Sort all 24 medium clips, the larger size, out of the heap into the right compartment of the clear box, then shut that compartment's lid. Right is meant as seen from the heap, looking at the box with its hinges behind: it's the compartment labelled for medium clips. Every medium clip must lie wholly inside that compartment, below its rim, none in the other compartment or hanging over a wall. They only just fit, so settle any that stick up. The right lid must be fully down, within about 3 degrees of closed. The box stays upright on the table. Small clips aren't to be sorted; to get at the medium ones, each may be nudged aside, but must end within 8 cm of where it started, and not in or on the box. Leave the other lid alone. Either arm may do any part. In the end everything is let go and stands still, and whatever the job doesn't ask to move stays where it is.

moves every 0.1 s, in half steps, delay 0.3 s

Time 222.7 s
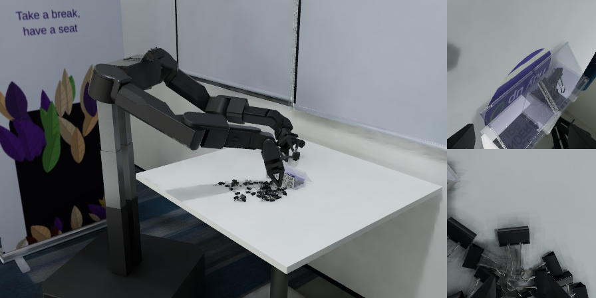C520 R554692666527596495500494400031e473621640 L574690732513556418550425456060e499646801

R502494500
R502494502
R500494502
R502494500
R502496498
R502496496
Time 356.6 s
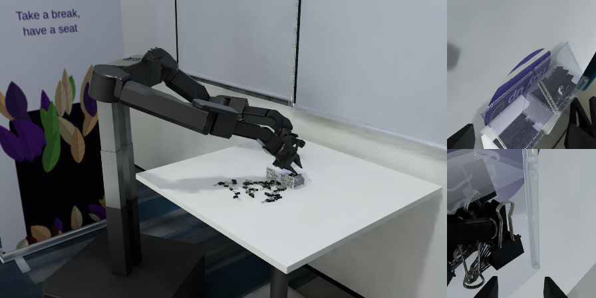C520 R576687687566573520562433540028e481613657 L574690732513556418550425456060e499646801

R471458488508504502500
R466442492514510501500
R472454506522514503477
R479478515528518506477
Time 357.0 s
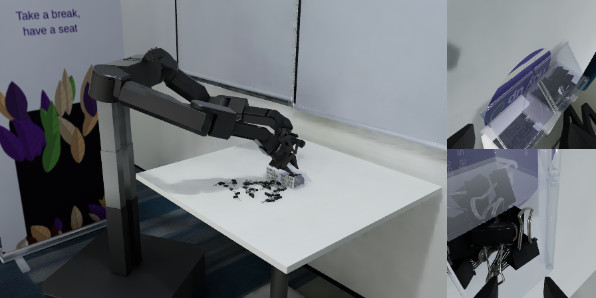C520 R572687686564574519564434540028e479613651 L574690732513556418550425456060e499646801

R487492515529522508491
R483504515529522510506
R482512501529526512506
R486508495529526510505
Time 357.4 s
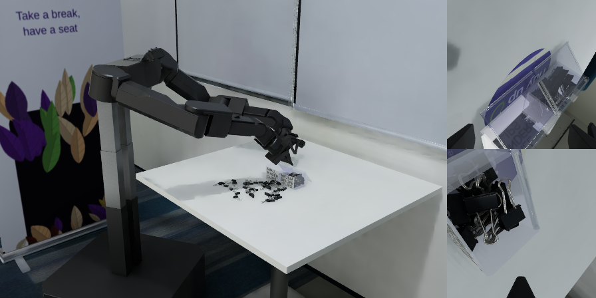C520 R568678683565573520570432521000e475611640 L574690732513556418550425456060e499646801

R488504497527526509500
R486504503529526510500
R484504507529524510500
R486502501527524511500
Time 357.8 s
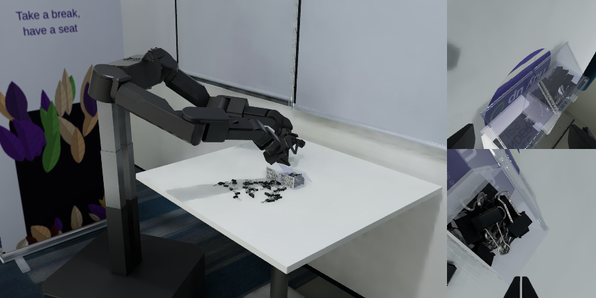C520 R565679683563574521577437491001e472618637 L574690732513556418550425456060e499646801

R486502499527526511500
R488502499527528509500
R484504503529526508500
R482504503529524510500
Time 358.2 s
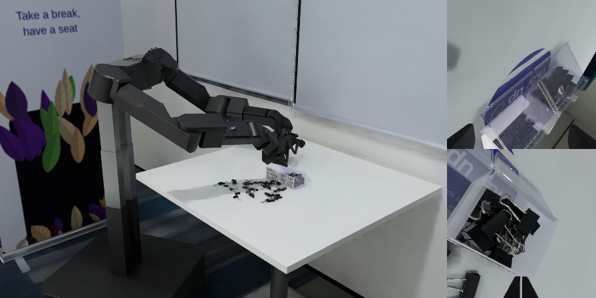C520 R563680683562575523578446468001e469623634 L574690732513556418550425456060e499646801

R484502501527524511500
R488500499527526511500
R488502503527526511500
R486506503527526511500
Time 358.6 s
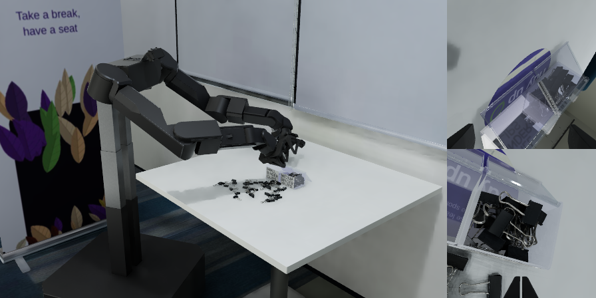C520 R561680682561575524572459444001e466630633 L574690732513556418550425456060e499646801

R492508506520518507500
R498512508514510503500
R504512508512510505500
R504514508512510505500
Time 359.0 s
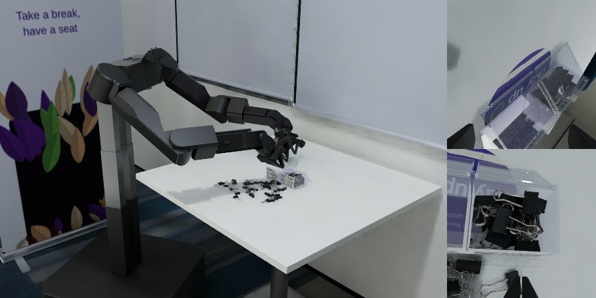C520 R559681682560576526562476425001e462636632 L574690732513556418550425456060e499646801

R501512512508506504500
R497508510504502504500
R498504508
R500502508
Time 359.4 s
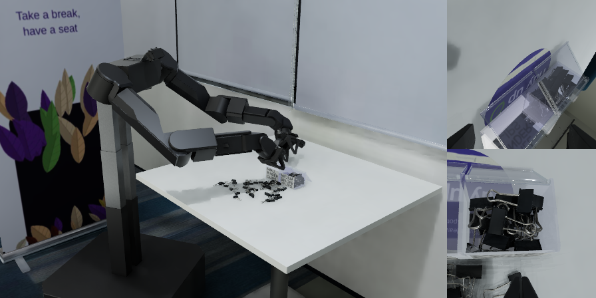C520 R560683681560575526558481421001e462638633 L574690732513556418550425456060e499646801

R500500508
R498500508
R498502504
R498504502
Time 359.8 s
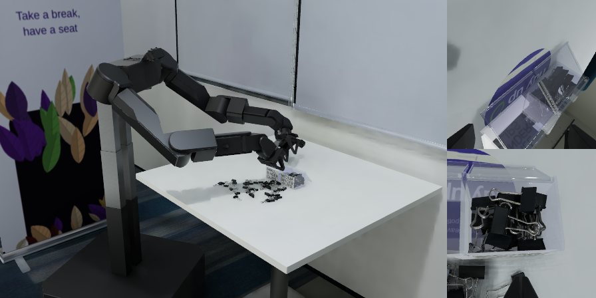C520 R560683682560576526557482420001e462639634 L574690732513556418550425456060e499646801

hold
hold
hold
R521502517498510506500
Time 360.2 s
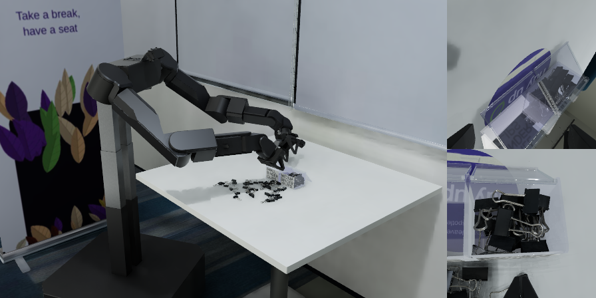C520 R560683682560576527557483420001e463639635 L574690732513556418550425456060e499646801

R542506534497520514500
R555502555497520516500
R563490547497522512500
R547502513494518508500
R526526493494514506500
